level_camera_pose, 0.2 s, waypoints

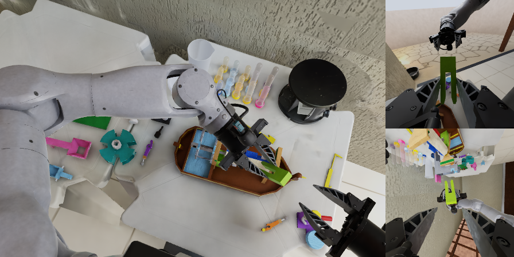R 241 552 82, -71 15 68, -70 -4 -72, 49. L 171 591 148, 71 41 -58, -67 13 -73, 30. Camera 897, 0 92 39, 100 0 0
R560638271429515568430496428049 L543648287571541442433513427030

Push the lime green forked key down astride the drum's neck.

R559638271428514568432503427048 L543648287571541442433513427000
